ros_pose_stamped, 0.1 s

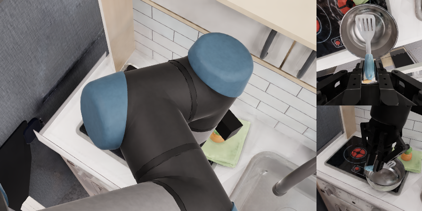R 303 -38 103, -30 11 -95, -35 -94 0, 18. Camera 155 -139 771, 34 23 -91, 55 -84 0
pose: {position: {x: 0.3027, y: -0.0385, z: 0.1026}, orientation: {x: -0.970, y: 0.177, z: 0.162, w: 0.029}}
gripper: {position: 0.0182}

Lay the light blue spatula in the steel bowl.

pose: {position: {x: 0.3033, y: -0.0394, z: 0.0984}, orientation: {x: -0.969, y: 0.177, z: 0.167, w: 0.029}}
gripper: {position: 0.0001}
